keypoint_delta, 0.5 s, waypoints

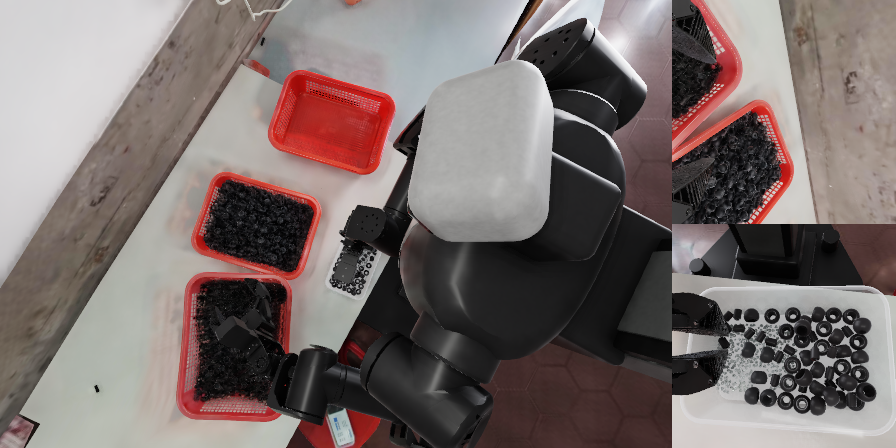R 85 1099 66, 14 99 -9, -92 16 35, 13. L -268 903 -58, -57 58 59, 72 1 69, 92. Camera 1123, 0 99 12, 100 0 0

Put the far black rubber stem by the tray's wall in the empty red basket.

R468420568509495491517497483
